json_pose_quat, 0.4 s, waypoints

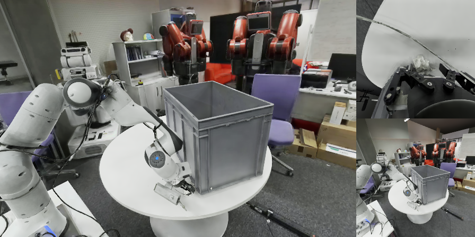R 556 -268 14, 48 4 -88, -10 100 -1, 84. Camera 57 -757 742, 64 65 -41, 68 -73 -7
{"arm": {"position": [0.556, -0.268, 0.014], "rotation": [0.248, -0.048, 0.968, 0.006], "gripper": 0.084}}

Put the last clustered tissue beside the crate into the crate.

{"arm": {"gripper": 0.009}}
